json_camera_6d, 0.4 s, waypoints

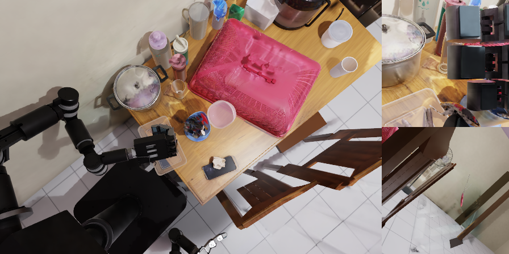R 184 530 1045, 65 -62 43, -71 -70 7, 114, tips -112 -40 144, -162 -174 130, -136 -195 131, -110 -215 123. L -131 52 1030, -20 -45 87, 71 -68 -19, 0, tips -113 75 123, -93 91 109, -56 89 99, -33 107 98. Camera 1286, 0 -12 -99
{"right": {"position": [0.184, 0.530, 1.045], "rotation": [-0.257, 0.352, 0.900, -0.711, -0.699, 0.070], "gripper": 0.114, "thumb": [-0.112, -0.040, 0.144], "index": [-0.162, -0.174, 0.130], "middle": [-0.136, -0.195, 0.131], "ring": [-0.110, -0.215, 0.123]}, "left": {"position": [-0.131, 0.052, 1.030], "rotation": [-0.676, -0.578, -0.456, 0.708, -0.680, -0.189], "gripper": 0.000, "thumb": [-0.113, 0.075, 0.123], "index": [-0.093, 0.091, 0.109], "middle": [-0.056, 0.089, 0.099], "ring": [-0.033, 0.107, 0.098]}}

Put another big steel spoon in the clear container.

{"right": {"position": [0.184, 0.530, 1.045], "rotation": [-0.257, 0.352, 0.900, -0.712, -0.699, 0.070], "gripper": 0.114, "thumb": [-0.112, -0.040, 0.144], "index": [-0.162, -0.174, 0.131], "middle": [-0.136, -0.195, 0.131], "ring": [-0.109, -0.214, 0.123]}, "left": {"position": [-0.140, 0.052, 1.148], "rotation": [-0.607, -0.543, -0.581, 0.741, -0.650, -0.168], "gripper": 0.000, "thumb": [-0.113, 0.075, 0.122], "index": [-0.093, 0.091, 0.109], "middle": [-0.056, 0.089, 0.099], "ring": [-0.033, 0.107, 0.098]}}
